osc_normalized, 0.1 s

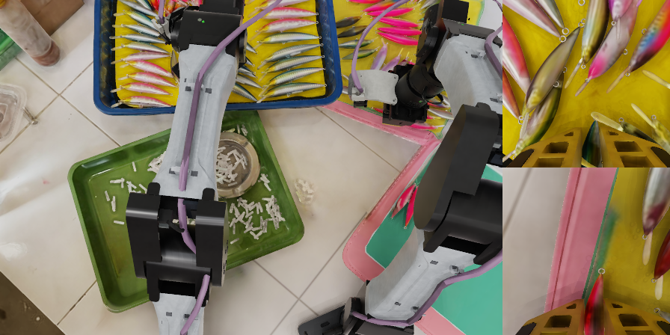R 310 -361 12, 6 10 -99, 87 -50 0, 12. L 483 -69 72, 34 12 -93, 33 -94 0, 12. Camera 144 -16 768, 21 -9 -97, -39 -92 0

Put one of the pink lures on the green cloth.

[0.000, -0.001, 0.056, -0.003, -0.005, -0.001, 1.00, -0.001, 0.000, 0.012, 0.000, 0.000, 0.000, 1.00]
